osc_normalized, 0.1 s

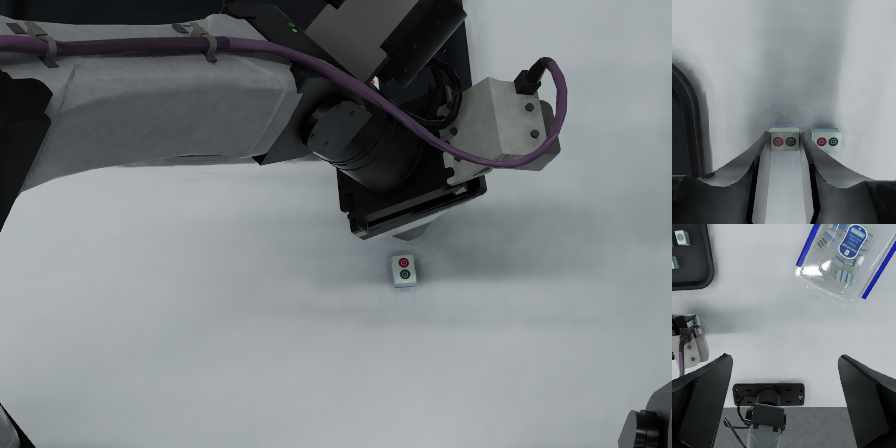R 271 -275 314, 49 0 -87, -1 -100 0, 87. L 223 -68 35, 5 -56 -83, -100 -8 0, 22. Camera -114 -1 717, 43 -1 -90, 0 -100 1

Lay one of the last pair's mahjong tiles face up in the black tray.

[0.000, 0.000, 0.000, 0.000, 0.000, 0.000, -1.00, 0.084, -0.009, 0.046, -0.003, -0.002, 0.002, 0.71]
